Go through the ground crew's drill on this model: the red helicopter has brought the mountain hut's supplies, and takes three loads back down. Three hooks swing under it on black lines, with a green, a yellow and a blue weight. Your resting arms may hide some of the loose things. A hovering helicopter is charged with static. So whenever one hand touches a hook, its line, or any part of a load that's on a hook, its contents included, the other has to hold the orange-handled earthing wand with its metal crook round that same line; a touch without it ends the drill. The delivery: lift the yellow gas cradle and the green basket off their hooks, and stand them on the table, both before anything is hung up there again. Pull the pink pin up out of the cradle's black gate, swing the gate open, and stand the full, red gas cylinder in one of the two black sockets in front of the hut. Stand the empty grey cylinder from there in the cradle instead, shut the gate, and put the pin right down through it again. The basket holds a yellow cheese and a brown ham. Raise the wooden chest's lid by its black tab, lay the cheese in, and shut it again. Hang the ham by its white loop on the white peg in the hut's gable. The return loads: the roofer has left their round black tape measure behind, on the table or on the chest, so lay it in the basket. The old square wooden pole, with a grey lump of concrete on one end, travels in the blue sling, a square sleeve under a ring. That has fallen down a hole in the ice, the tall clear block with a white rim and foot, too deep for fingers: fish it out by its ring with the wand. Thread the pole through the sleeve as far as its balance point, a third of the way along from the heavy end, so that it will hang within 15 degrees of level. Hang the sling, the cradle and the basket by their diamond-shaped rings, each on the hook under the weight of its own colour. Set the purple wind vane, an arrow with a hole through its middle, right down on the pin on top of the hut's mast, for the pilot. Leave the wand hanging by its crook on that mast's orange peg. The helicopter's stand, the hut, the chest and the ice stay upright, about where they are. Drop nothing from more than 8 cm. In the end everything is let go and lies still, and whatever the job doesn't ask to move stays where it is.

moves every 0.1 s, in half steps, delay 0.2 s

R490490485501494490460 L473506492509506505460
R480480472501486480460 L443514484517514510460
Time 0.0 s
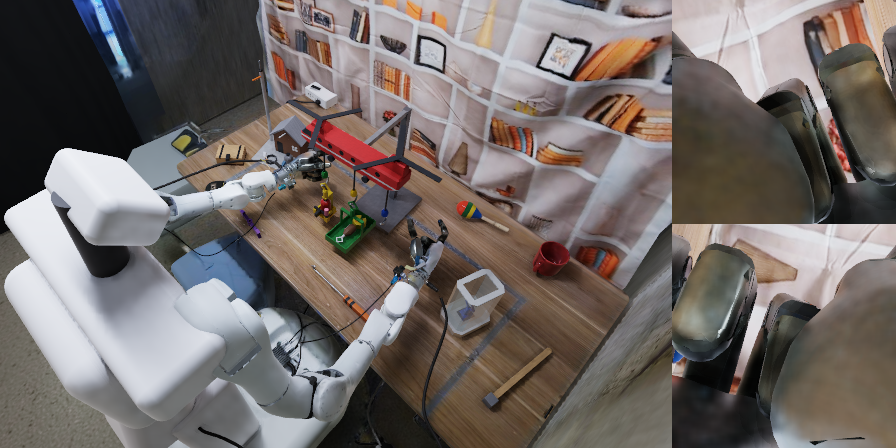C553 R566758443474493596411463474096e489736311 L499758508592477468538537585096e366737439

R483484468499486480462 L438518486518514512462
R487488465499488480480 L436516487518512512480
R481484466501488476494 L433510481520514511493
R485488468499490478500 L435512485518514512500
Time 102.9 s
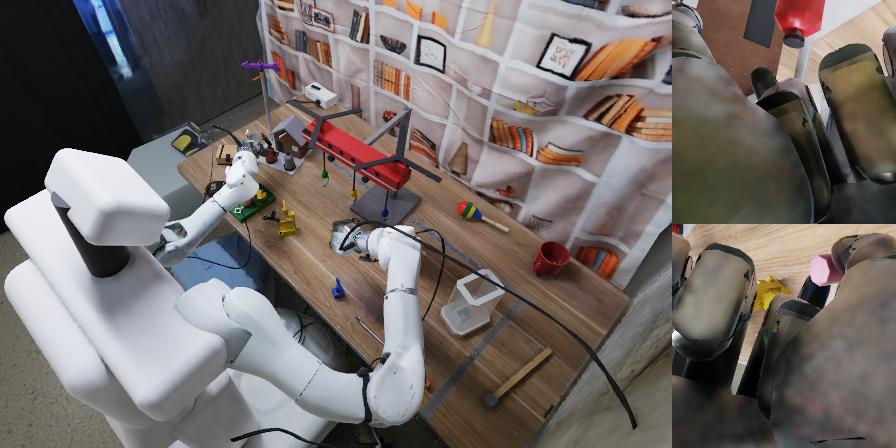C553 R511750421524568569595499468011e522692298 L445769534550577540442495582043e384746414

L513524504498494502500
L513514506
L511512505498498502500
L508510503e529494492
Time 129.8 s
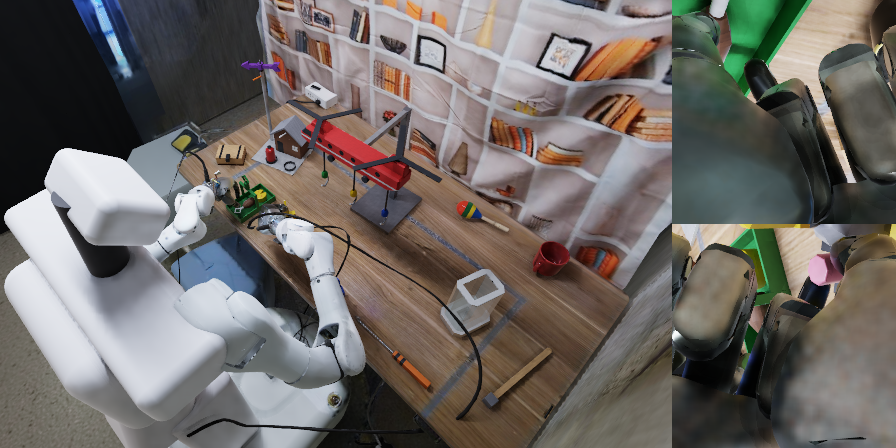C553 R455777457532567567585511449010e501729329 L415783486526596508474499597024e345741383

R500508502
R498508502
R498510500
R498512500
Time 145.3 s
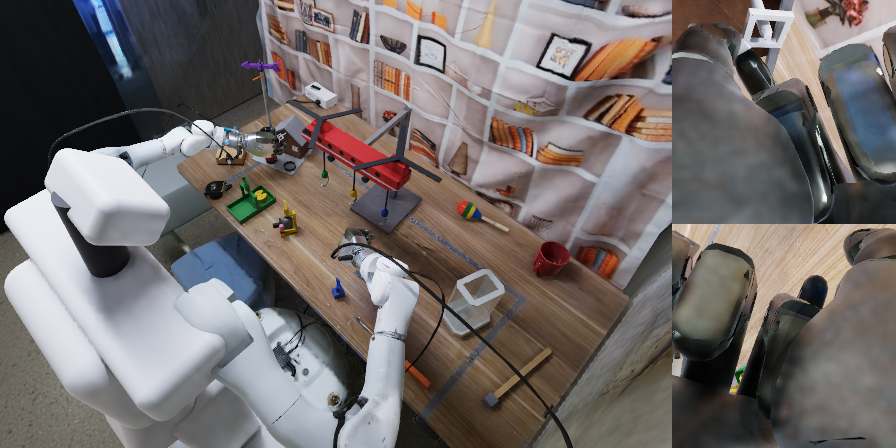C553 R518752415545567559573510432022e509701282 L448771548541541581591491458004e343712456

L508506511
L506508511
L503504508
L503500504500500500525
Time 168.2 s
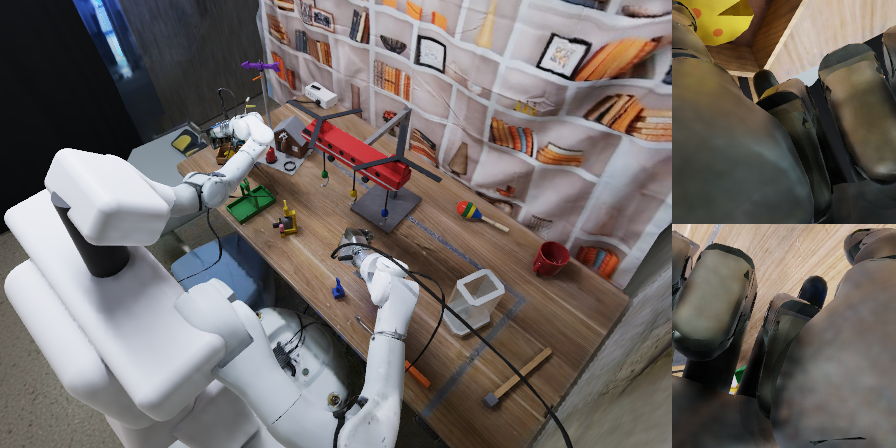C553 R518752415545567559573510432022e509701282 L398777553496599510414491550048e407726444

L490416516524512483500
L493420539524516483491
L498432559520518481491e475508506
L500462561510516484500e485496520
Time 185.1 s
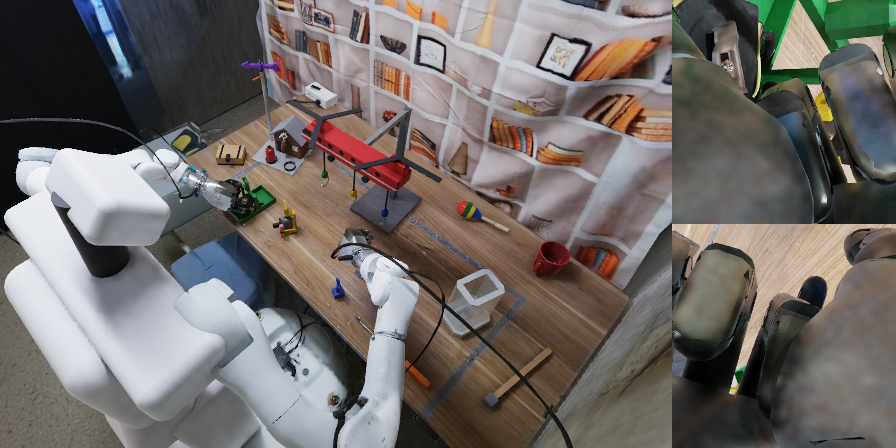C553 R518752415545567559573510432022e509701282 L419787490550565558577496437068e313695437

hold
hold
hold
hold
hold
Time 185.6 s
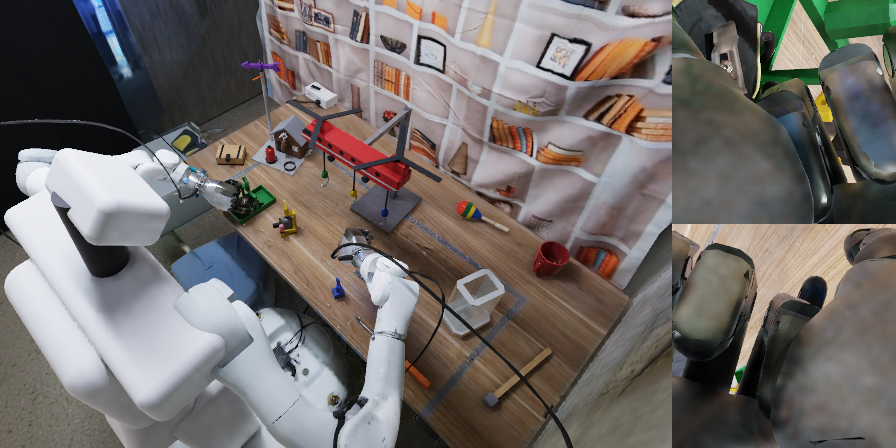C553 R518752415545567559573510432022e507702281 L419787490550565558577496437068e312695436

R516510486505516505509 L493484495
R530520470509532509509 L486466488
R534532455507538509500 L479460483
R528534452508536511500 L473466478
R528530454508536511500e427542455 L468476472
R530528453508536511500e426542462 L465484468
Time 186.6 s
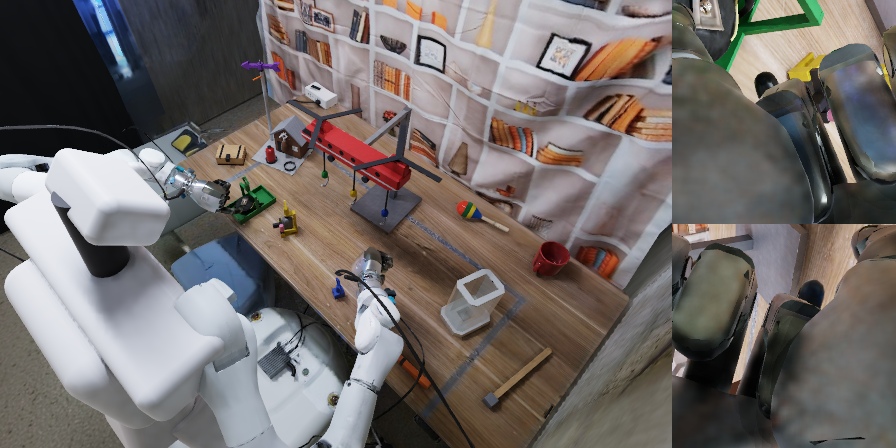C553 R532760401561567542533527409030e486712267 L416777480550565557578496437034e306690428

R524514468505524507500 L554480450494506497500
R524512470507524507500 L556482450493506495500
R524512470507526507500 L556484450493506495500
R524512470505526507500 L555486446493506495500
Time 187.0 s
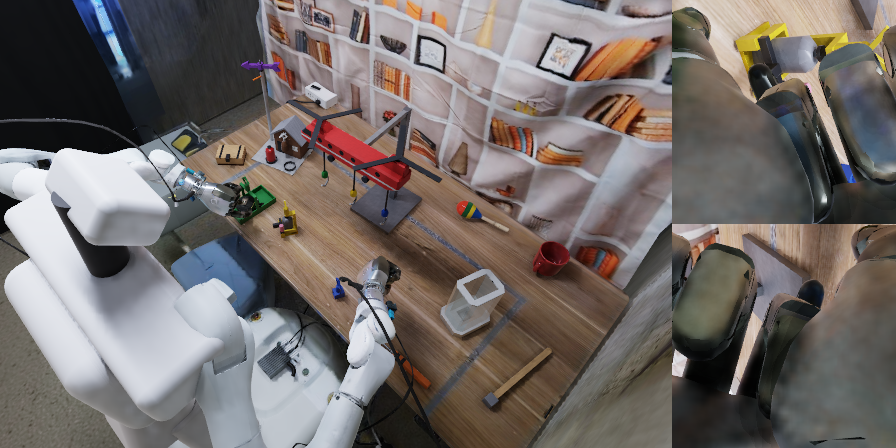C553 R537762396564569534516532407030e477716264 L427772471553566553575492435034e307689431

R524510470505524507500 L553488446494506497500
R526510470507524507500 L553492444495506497500
R528510470507524507500 L553492444495506495500
R528510468507524507500 L553494442495506495500e516524514
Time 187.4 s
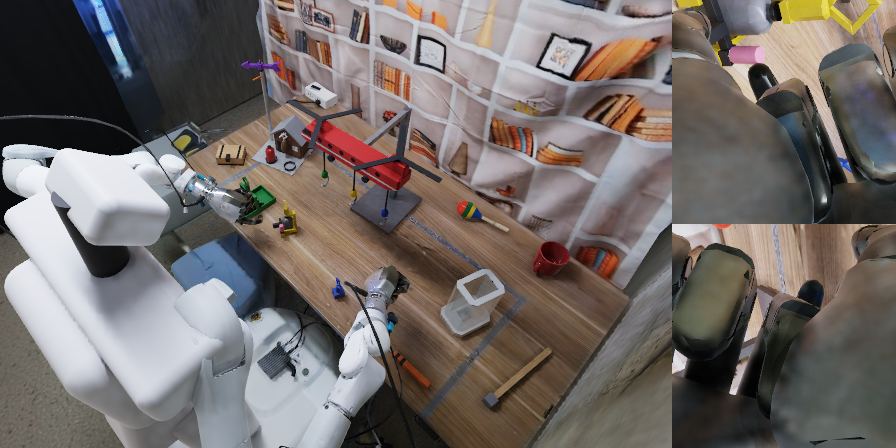C553 R543764390566571525497536407030e469719263 L437770461556567549573487433034e310690435

R530508468507524507500 L551496443497508494500e517530510
R530510468505524509500 L552496440497508492500
R530510470505524507500 L551498443497506494500
R534508469505526507500 L550500439497506494500
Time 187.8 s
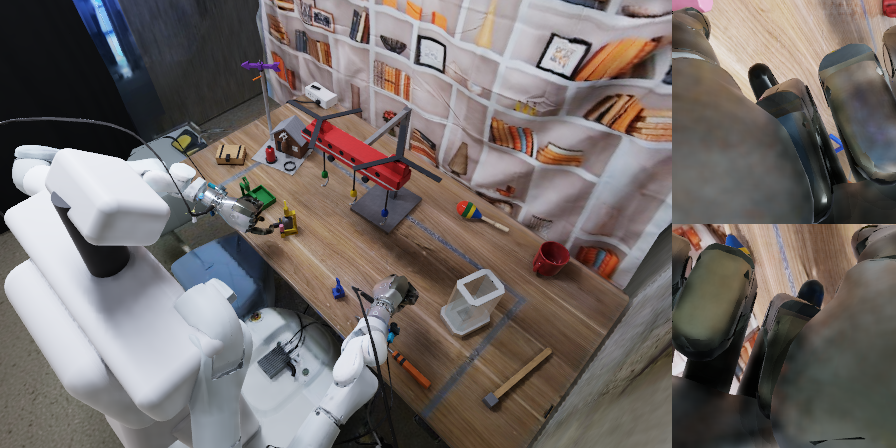C553 R549766383566573516478540411030e462722264 L449769449561565544569482430034e314694439

R532510469505526507500 L550502439499508494500e520550501
R530508472507524507500 L548504439499508494500e517566490
R532508471507524507500e485510508 L552500440501506490500
R534508471507524507500e489510510 L552502438503508492500
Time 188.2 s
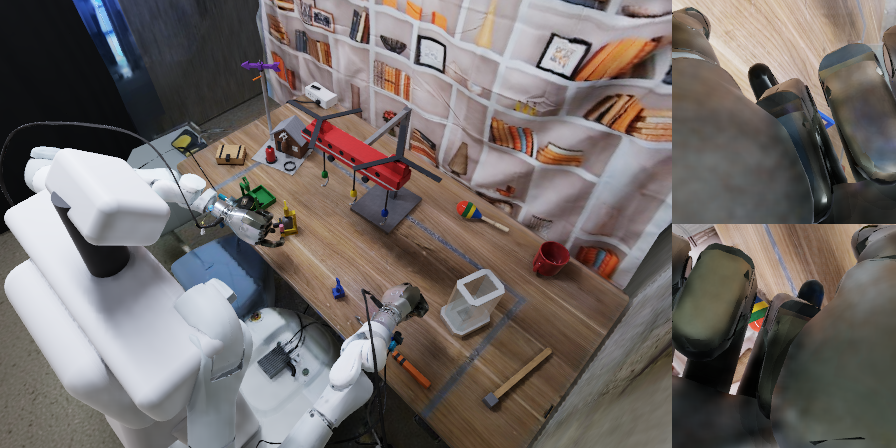C553 R555768377565576509462541417030e458725265 L457770438565564542566480428034e318700440

R532506471505524507500 L550506437501508492500
R532506471505524507500 L548506437503508492500
R535504473507524507500 L548510437505508491500
R535506473507524507500 L548510437505510491500
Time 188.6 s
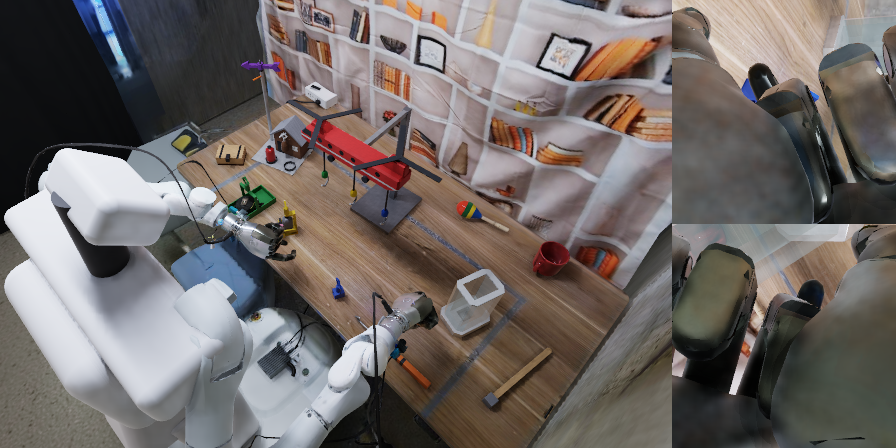C553 R563770370561579500445542428030e455728268 L467772426571557541560479423034e324713438

R535506473507526507500 L546514439507510491500
R535504475507526507500 L546518441509510491500
R535502475507524507500 L546518439509510493500
R537502473507524507500 L546522441513512490500
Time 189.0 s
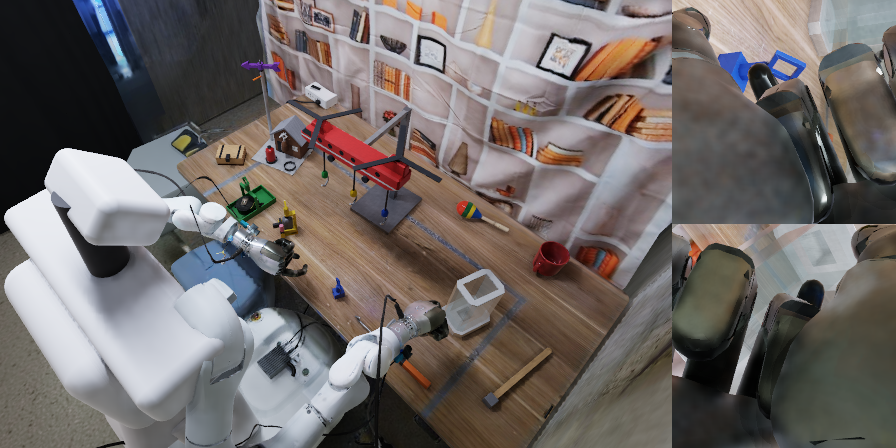C553 R569771364556583492431541441030e454732273 L477775414577549539554482418034e331724434

R539504472507526507500 L547524443517514490500
R537502475505524505500 L541526448513514492500
R541502472507528507500 L544528456517516490500
R546504467509534509500 L547534463524518487500e557522516
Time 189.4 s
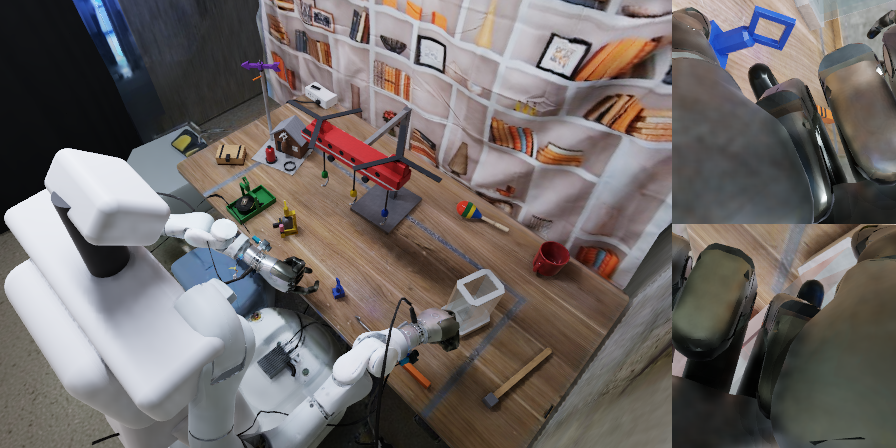C553 R575772358550585487421540454030e454735279 L485778405583540538546487412034e338731432

R552504465510536511500 L539536472523518489500e554512529
R552504469510536511500 L530534486521518491500
R552502469509536509500 L516520496512510496500
R551502471509536509500 L506510499
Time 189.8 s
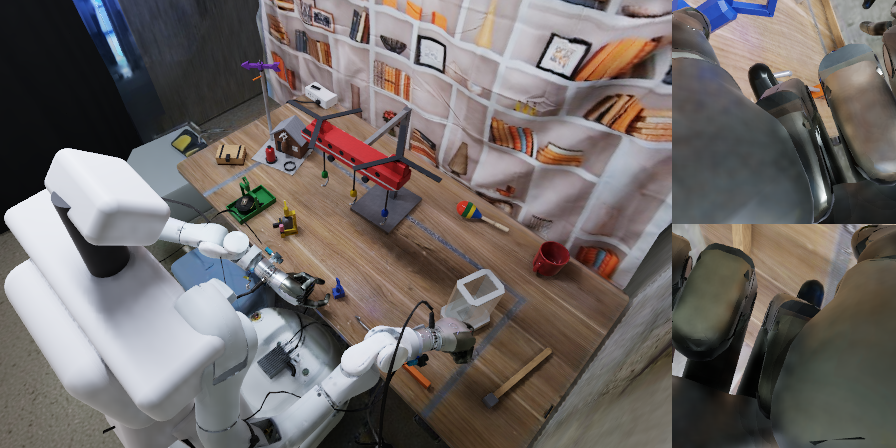C553 R584774350539590480409535477030e457740288 L493784400591527532534499406034e347735434

R549504471509536509500e546512554 Le512488529
R549504473509536509500e550508556 Le513484535
R547504475508536511500 L498504500
R545502478510536511500
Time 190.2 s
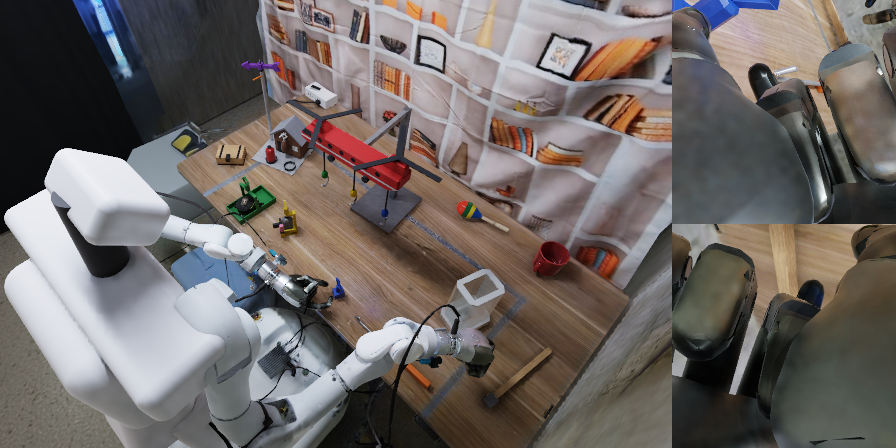C553 R593776342527593476404529504030e465743299 L494785400591526532533500406034e350734437

R544502482511536509500
R542506480509538509500 Le507488521
R540508480509538509500 Le509486525
R538506485509536509500
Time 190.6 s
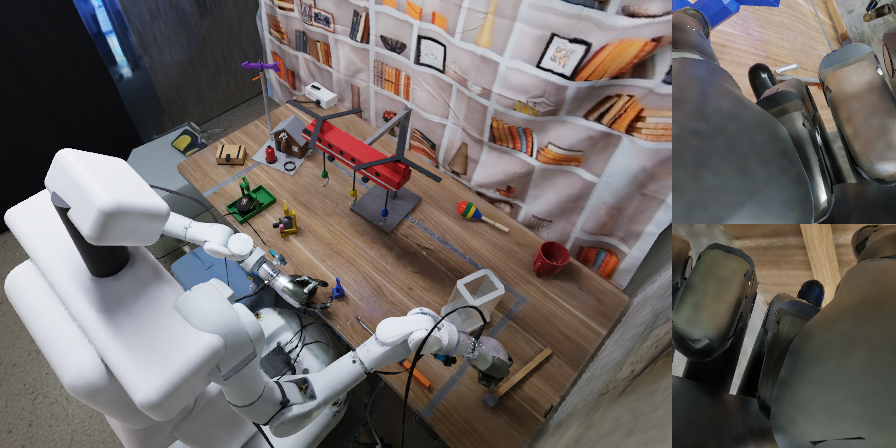C553 R601778336513596475407521530030e475743311 L494785400591526532534499406034e351733439

R532508485510536511500
R529508488510536511500
R520504497507522505500 Le506490515
R518504500507522505500 Le509490519
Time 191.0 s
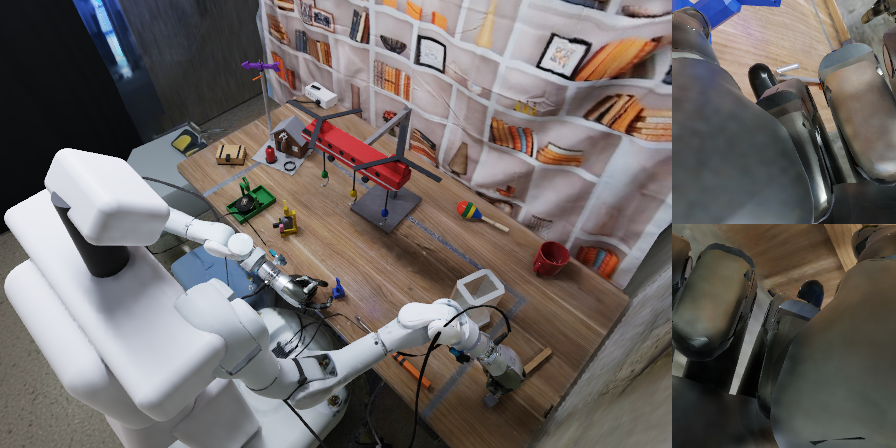C553 R607781331500598478417512554030e485739323 L494785400591526532533500406034e352732442

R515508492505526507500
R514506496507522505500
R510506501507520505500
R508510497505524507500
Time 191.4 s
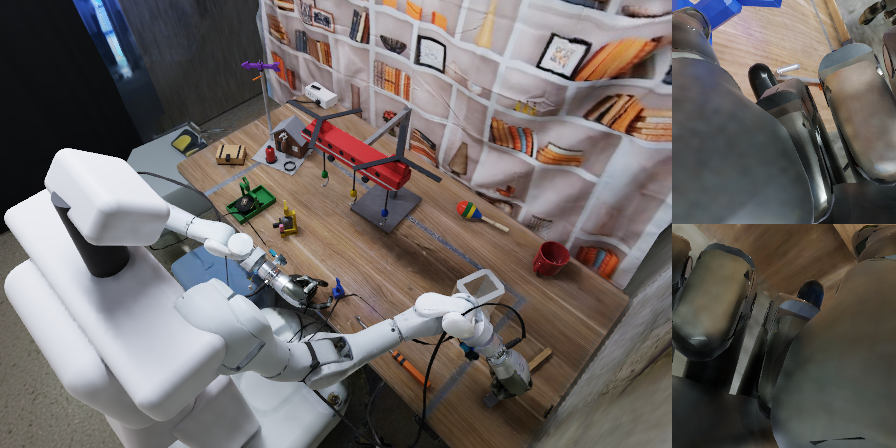C553 R609782330494598482426507566030e493734332 L494785400591526532533500406034e353730444

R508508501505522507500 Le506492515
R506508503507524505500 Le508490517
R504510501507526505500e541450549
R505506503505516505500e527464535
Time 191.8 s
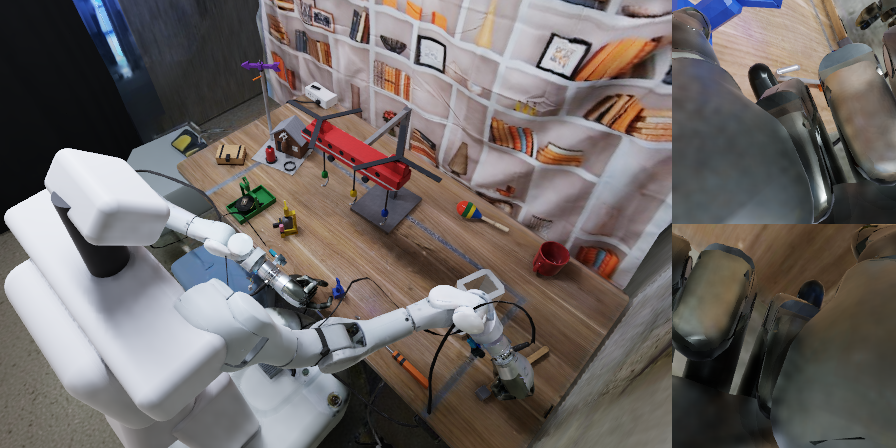C553 R610784328487598486437503578030e499728338 L494785400591526532533500406034e354730445

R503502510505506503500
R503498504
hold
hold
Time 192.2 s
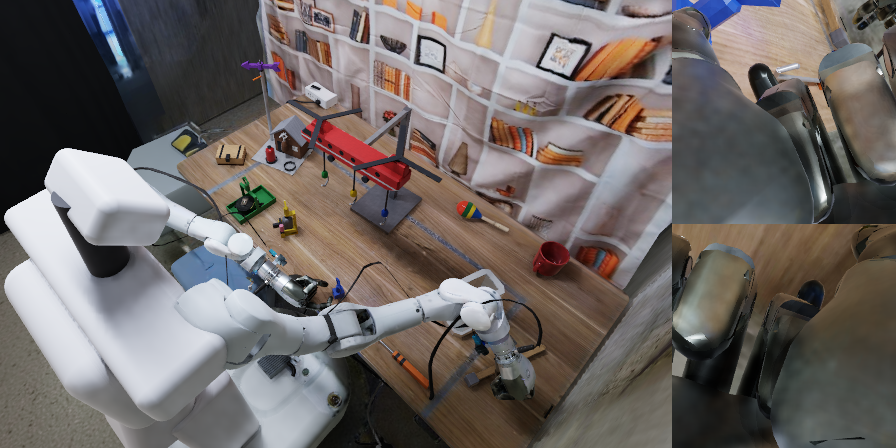C553 R610785329484598489443500582030e503724343 L494785400591526532533500406034e354729446

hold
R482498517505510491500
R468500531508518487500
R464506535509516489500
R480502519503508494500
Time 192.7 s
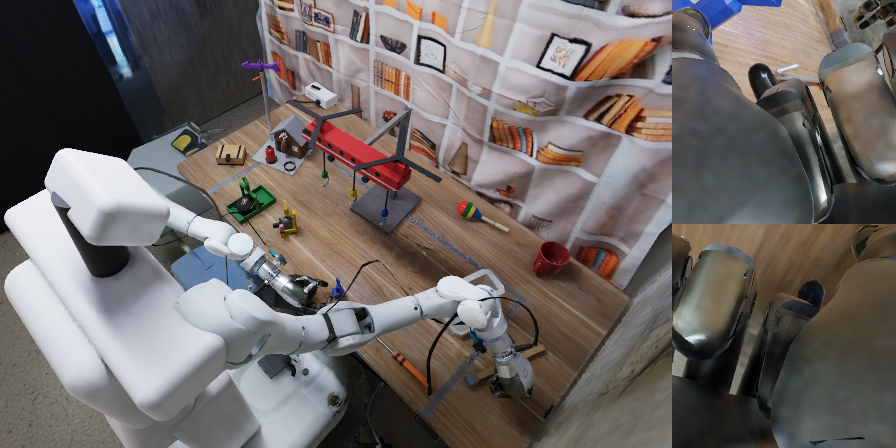C553 R607785333489599494450500586030e501724345 L494785400591526532533500406034e354729446

R486500514503508494500
R484500514503510494500e478500533
R482502519503508494500e475500538
R485504520507508495500
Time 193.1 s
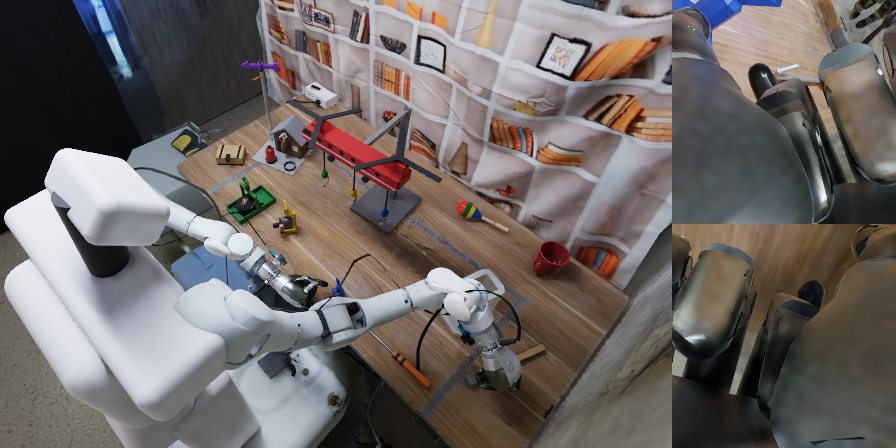C553 R604785335493600494455502589030e497726349 L494785400591526532533500406034e354729446

R487500512505508495500
R489498510503506495500
R489498512503506495500
R489500512501506496500e485494526
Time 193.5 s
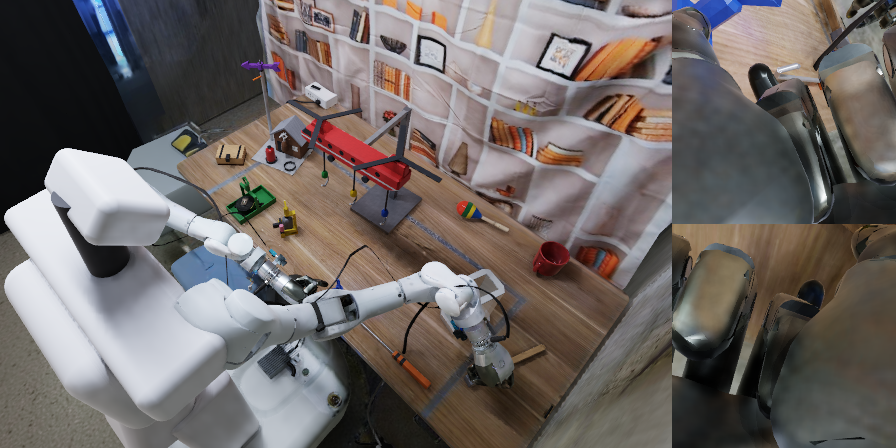C553 R601785338496600498459500591030e494725354 L494785400591526532533500406034e354729446

R493502509e487494526
R495502509
hold
hold
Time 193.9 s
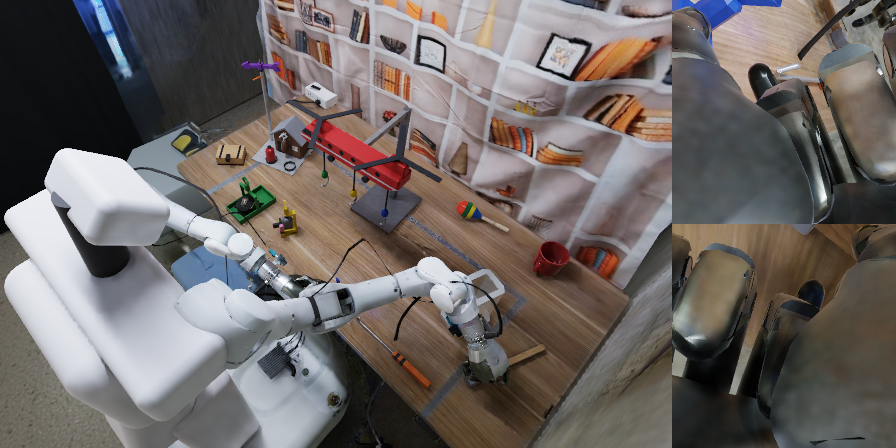C553 R599785340498600499462500592030e492725357 L494785400591526532533500406034e354729446

hold
hold
R502520500
R502540500
R497544496
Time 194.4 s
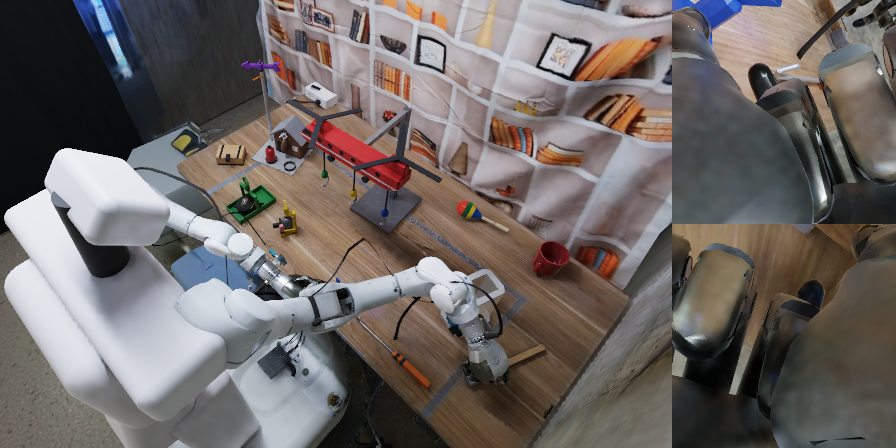C553 R600786340498600499461500592030e492725357 L494785400591526532533500406034e354729446

R497534494
R499524496
R499520496
R502510498500500500469e497496508
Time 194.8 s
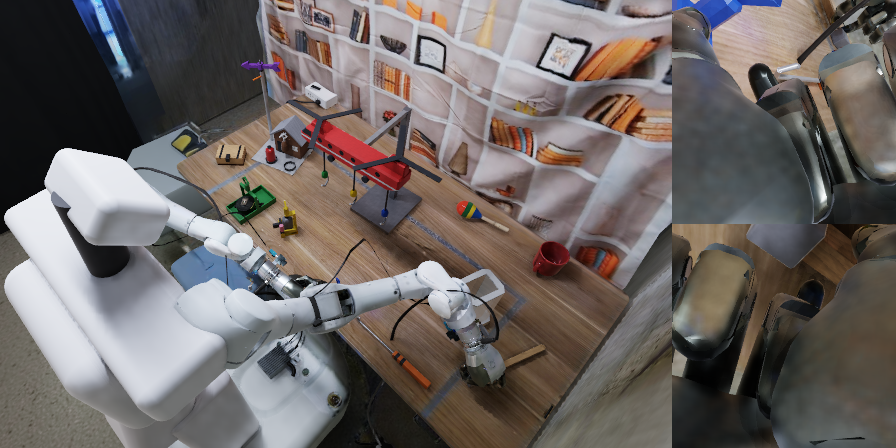C553 R600794340498600499461500592030e492725357 L494785400591526532533500406034e354729446

R499504496500500500469e495496509
R498502502502500500490
R500502502502500500490
R500502500500500500490
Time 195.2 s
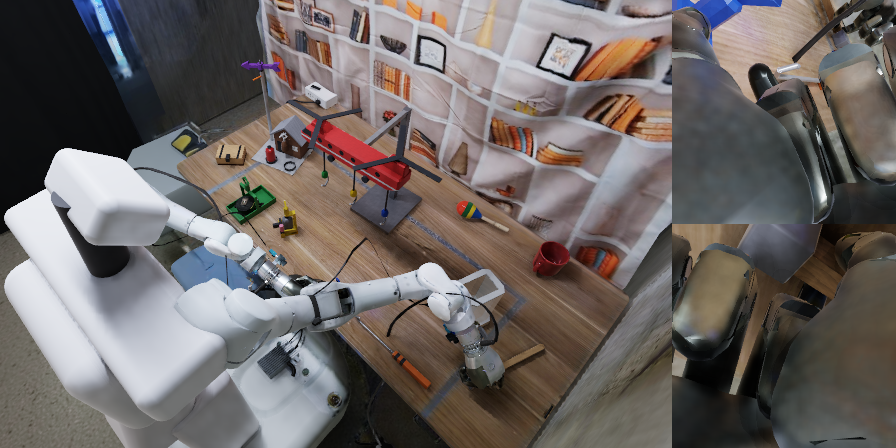C553 R600795339498600499461500592014e492724357 L494785400591526532533500406034e354729446

R500482500
R498460500
R501448494
R500450486
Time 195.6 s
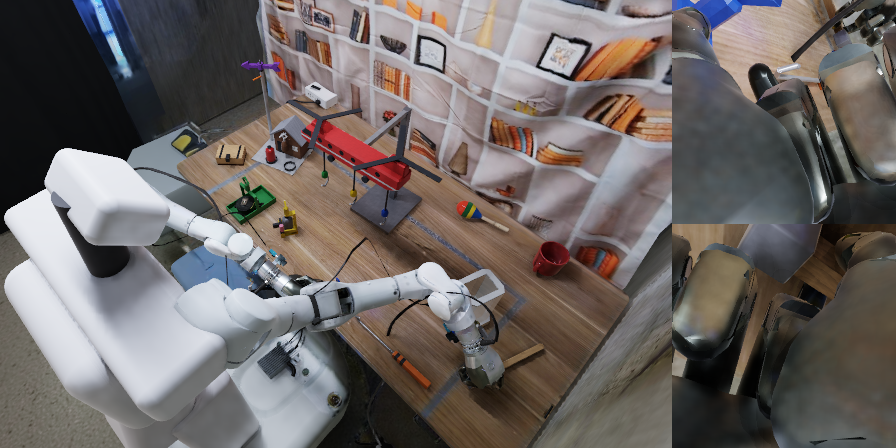C553 R599790339498600499461500592014e492725358 L494785400591526532533500406034e354729446

R498472488
R501490496
hold
hold
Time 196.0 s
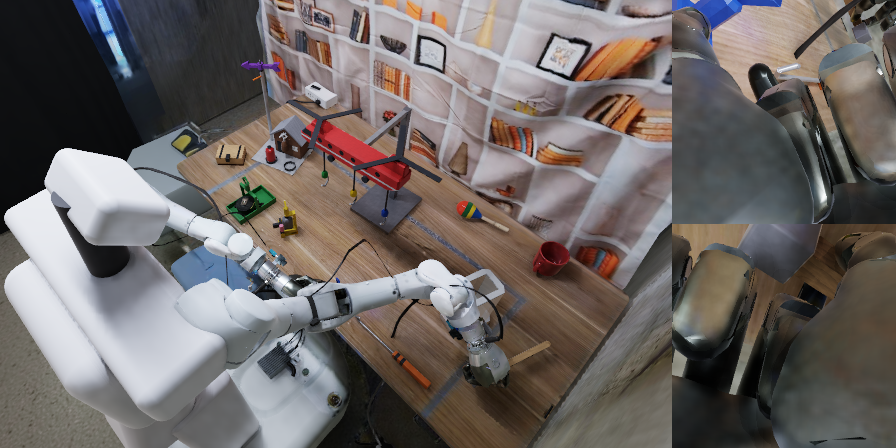C553 R599785337498600499462500592014e489727356 L494785400591526532533500406034e355730446

R494498487504488497490 L517506508
R488496471505476495490 L534510515500498500500
R476492445503470492490 L538508515
R469492436503466490490 L534506513
R464490432502464488490e410570377 L526506511500498500500
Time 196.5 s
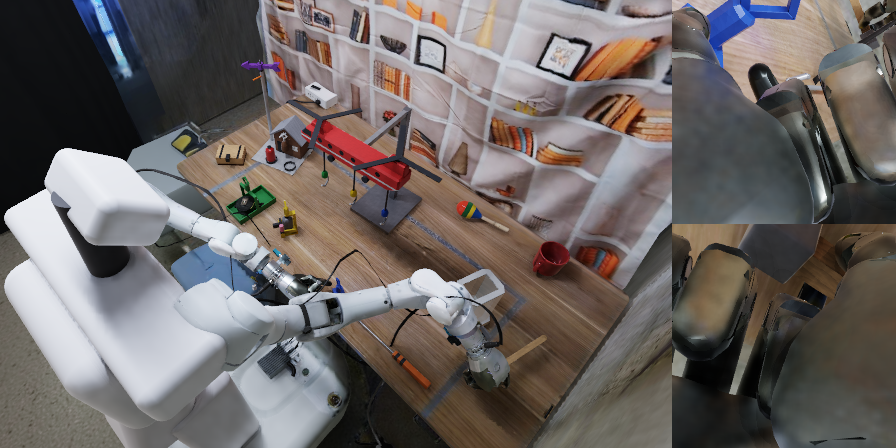C553 R598784335501600504448497586014e481734349 L498787402591526533534500406034e358731446

R462488429500464488490e415558364 L521504509
R460484427496462486490 L510502503500498498465e518494514
R456486431496464486490 L504500501500500498465e512490516
R454486432496466486490 L495498493502510500490
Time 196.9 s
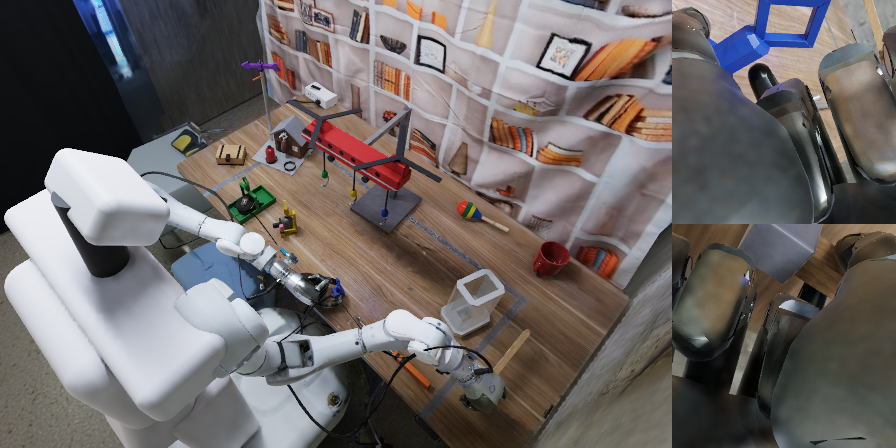C553 R592782326508599511426498568014e465744328 L502788404590526534536499407013e361732446

R455486438496466488490 L492494487500518502490
R456488443496464488490 L490494487500522500490
R457488449494464487490 L490494487502526498490
R456492456492466489490 L486500488502526500490
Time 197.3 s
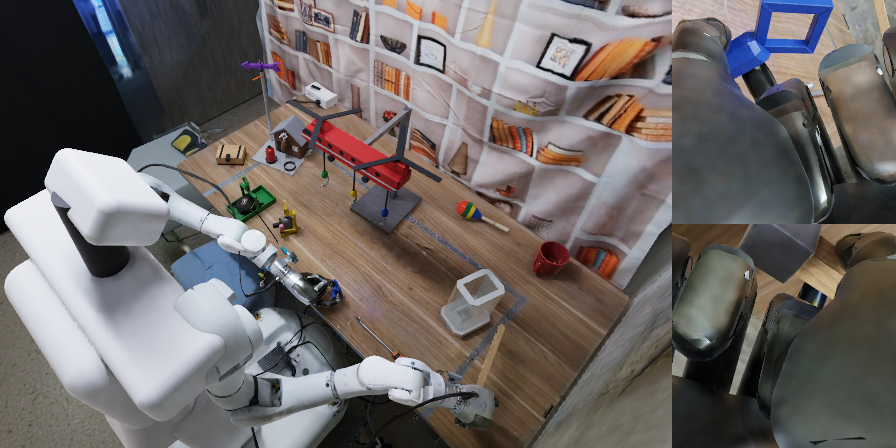C553 R584778318514598516410506543014e449745307 L500787401594526522523499403013e364729450

R455494468494466489490 L488500489500526500490
R459494477494464489490 L488500487500526500490
R458496486492464489490e463464418 L490500487502526500490e529486520
R459500498490464489490 L497500492500514500490e522490513
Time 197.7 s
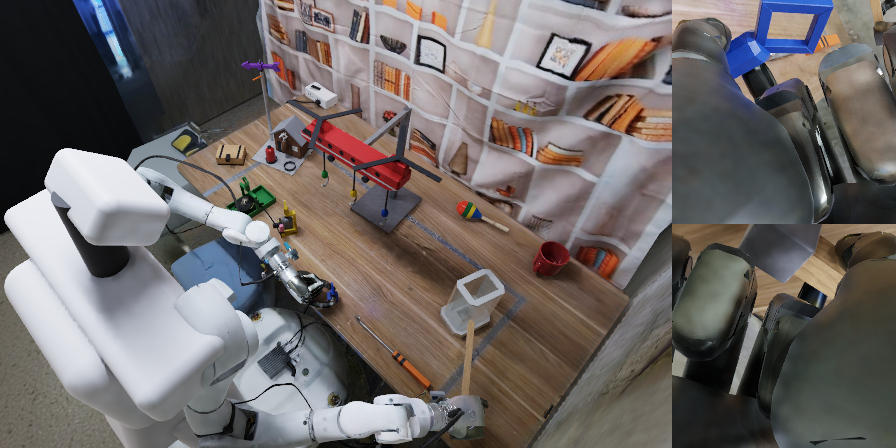C553 R576775316519596519403516518014e439740291 L497788398596526504504500400013e366727452

R459506510491464491490 L502504498
R461508524491462493490 L499504496
R464508531491462493490 L499500496
R468508543491462493490
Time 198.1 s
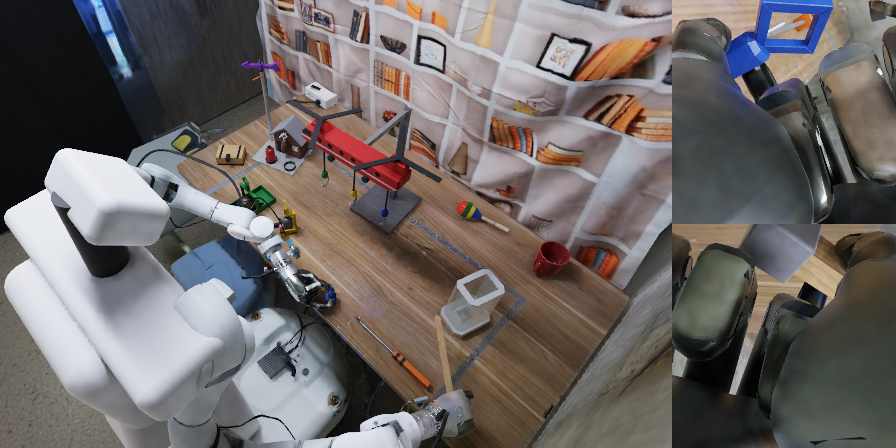C553 R569775320521596520403522494014e436736281 L497788398596526500500500400013e369726454

R471510552491462493490
R473510564491464493490
R475512568491466495490
R482508549495476497490
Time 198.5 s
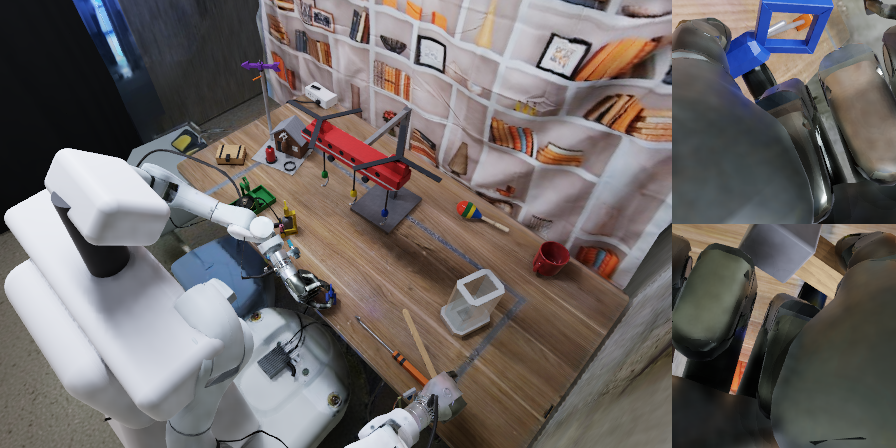C553 R563776330521596519409526467014e440732274 L497788398596526500500500400013e369726454

R489508550495478497490
R488510562492474497490
R490506562494474497490e545494490
R493508564494474497490e549494491
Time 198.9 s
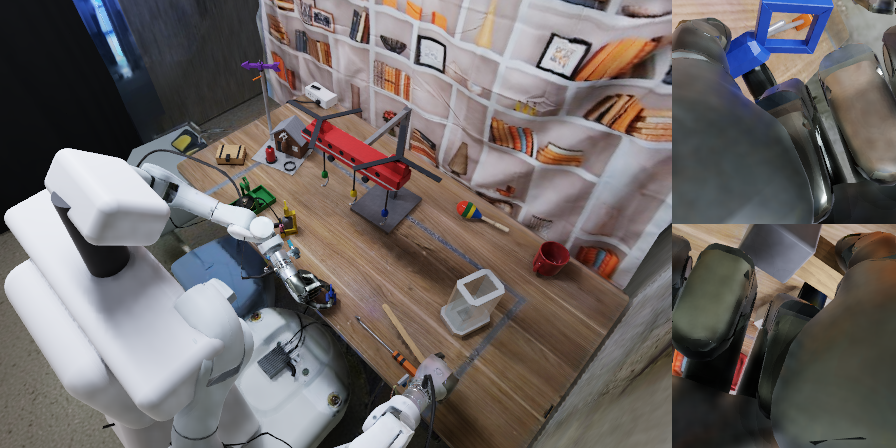C553 R560778343520596518419526448014e447731272 L497788397596526500500500400013e369726454

R491514568494474499490 Le507494507
R491510568494474499490 Le507494507
R493510568494474499490
R496512571492472499490 L501502506
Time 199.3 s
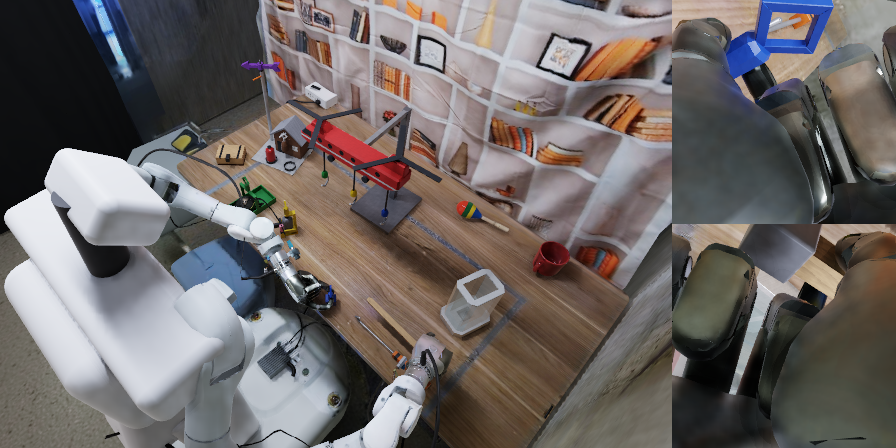C553 R558780354518597517428525435014e456731272 L497788396597526499500499400013e369726454

R497510569494474499490 L503500506
R500510571494474499490 L501500504
R500514575492472501490
R501512566492476501490
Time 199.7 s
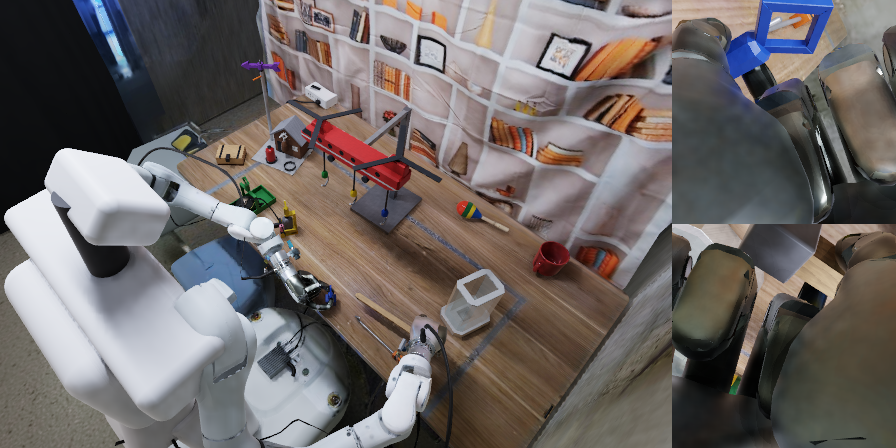C553 R557783367515598515441521422014e469730275 L497788397597526500500499400013e369726455

R505512568494474501490
R504514572492470501490
R508510559494476501490
R510508555494476503490
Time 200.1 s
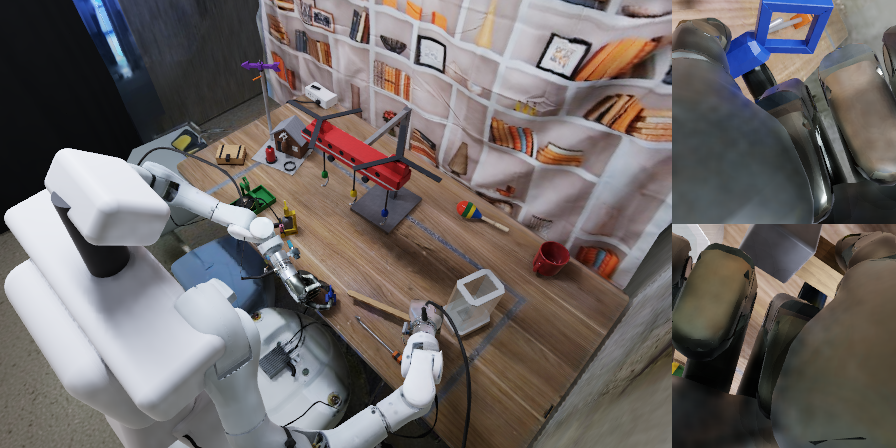C553 R556787380511599512457515411014e483729283 L497788397597526500500500400013e369726455

R509512551492474503490
R513508549494476501490
R514506541496478503490
R513506533496480503490
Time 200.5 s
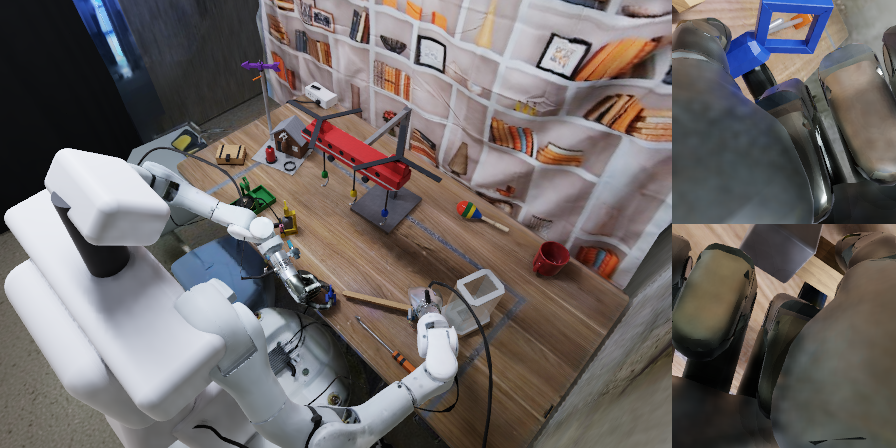C553 R557790389508599508473510404014e497725293 L497788397596526500500500400013e369726455

R514504526496482503490
R511500525496486503490e548464540
R511498519498490502490e538466525
R512504511496490501490 Le507494507
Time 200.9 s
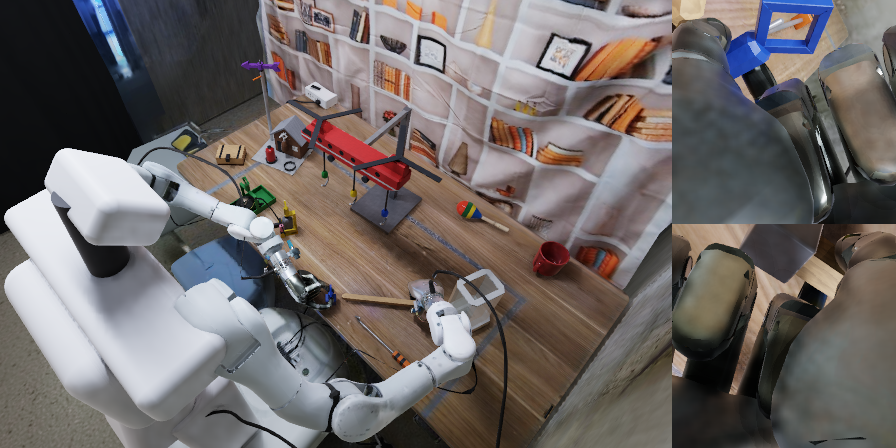C553 R558792395504600507486507401014e508720304 L497788397596526500500500400013e370725455

R509510507494486503490 Le507494507
R512504511496486503490
R512498514498488502490e536460543
R508496513e523472521
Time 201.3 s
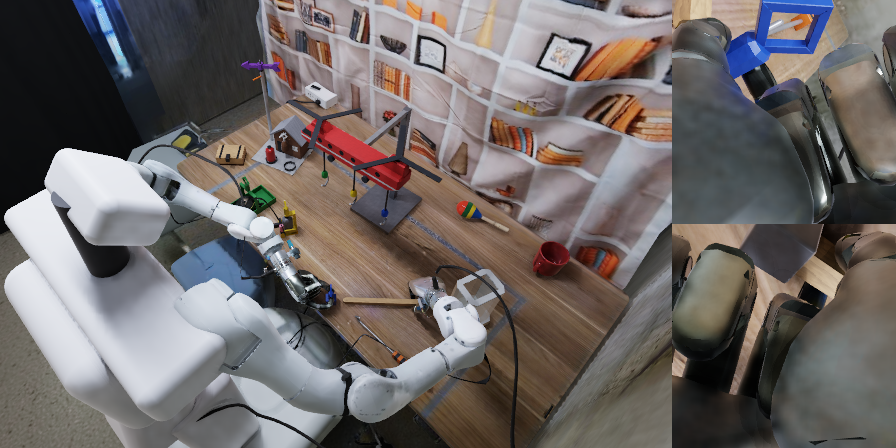C553 R559794395502600503494504400014e513715310 L497788397596526500500500400013e370725456

R506498501
R504500497
R504500497
R504498499
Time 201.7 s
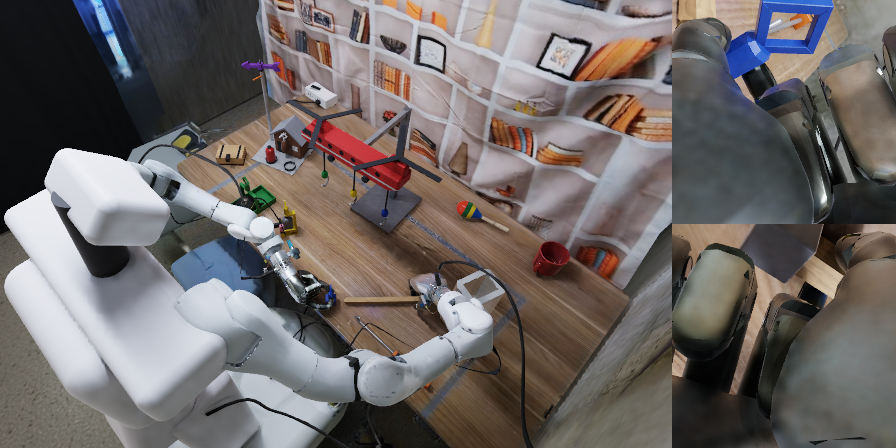C553 R560794397501600503497503400014e517711314 L497788397597526500500500400013e370725456

R504498499
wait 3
R493498505
R483498510502500502490
R475500506
R474504500
R473504498e491502463
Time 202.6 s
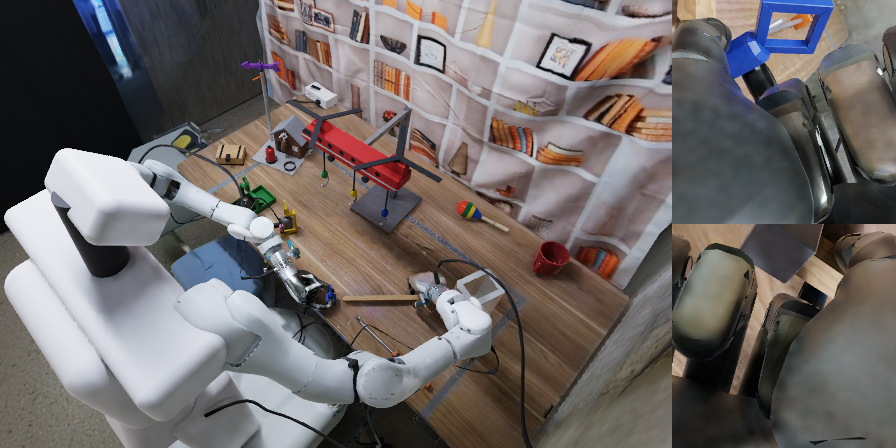C553 R558793398501600504497504400014e516712312 L497788397596526500500500400013e370725456

R471504496e492498459
R466510490
R460514491
R457508496
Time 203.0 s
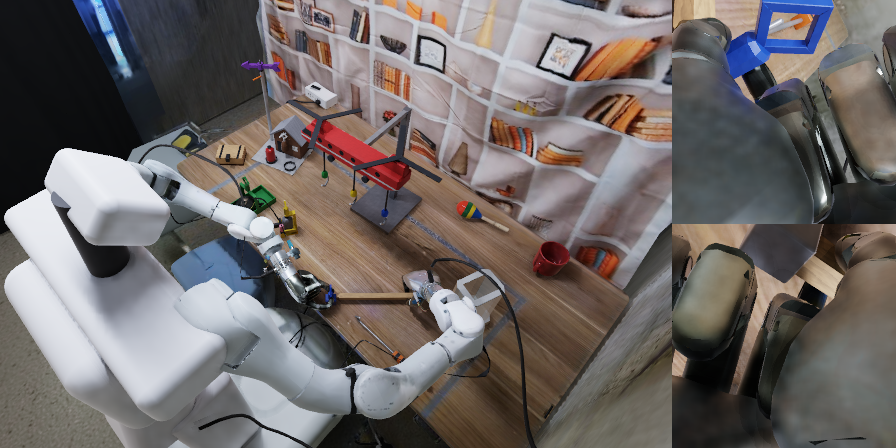C553 R553793398501600505497505400014e514713306 L497788397596526500500500400013e370725456

R453504496
R441504496
R433504495
R427504496
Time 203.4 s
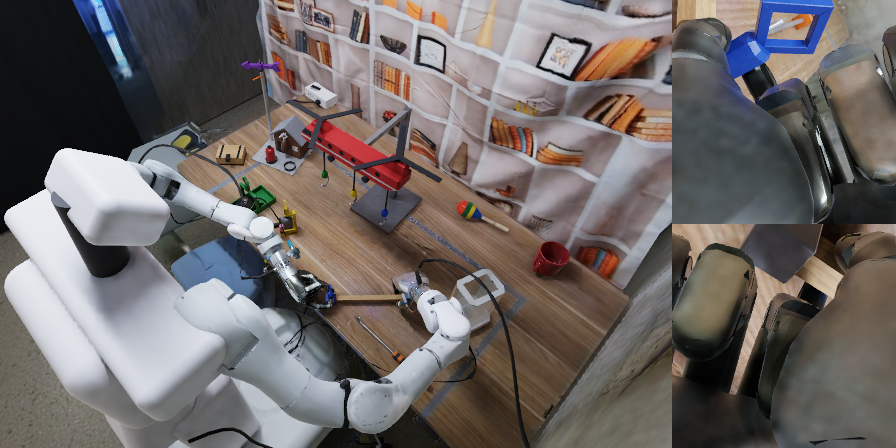C553 R544793398501600504497504400014e510715300 L497788397596526500500500400013e370725456

R427506496
R426506494e475498453
R426504494e476494455
R425504494
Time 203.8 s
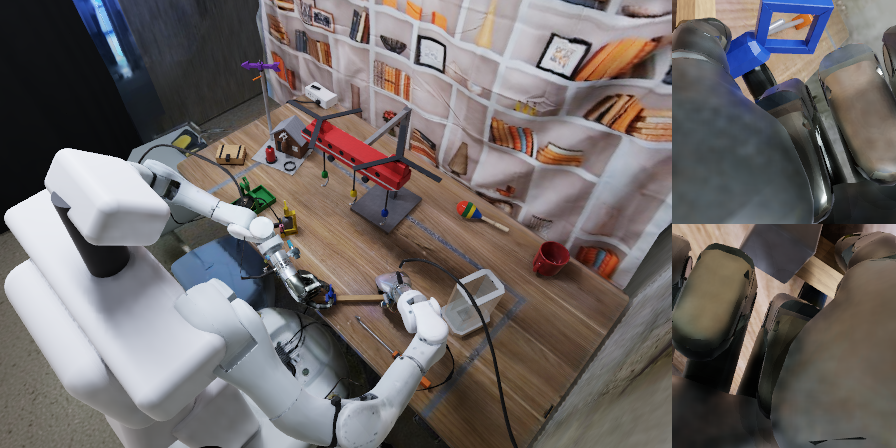C553 R532794398501600505497505400014e504717291 L497788397596526500500500400013e370725456

R425506494
R453504494
R461502495
R463502497
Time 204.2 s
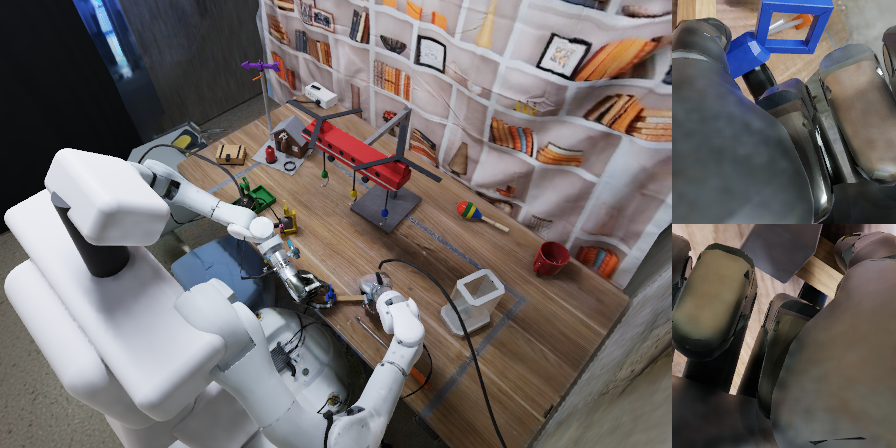C553 R519794398501600505497505400014e500717285 L497788397596526500500500400013e370725456

R457502498
R467502496
R473502498
R478502499
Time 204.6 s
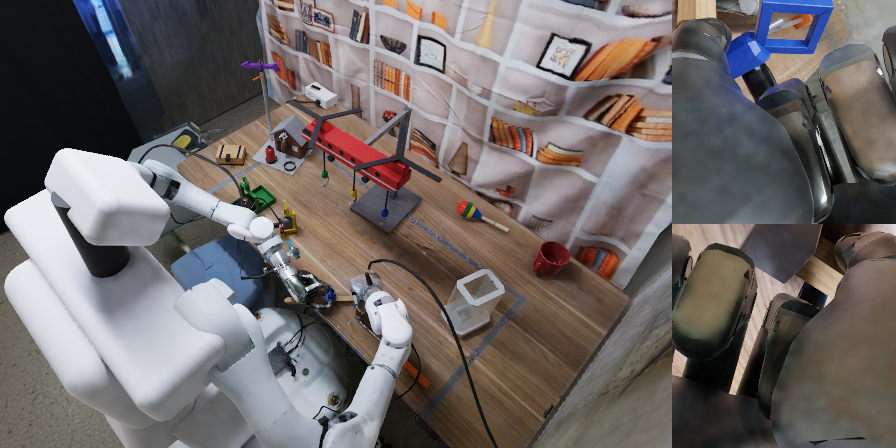C553 R513794397501600504497505400014e498717282 L497788397596526500500500400013e370725456

R480502499
R480502499
R486500498
R484502498
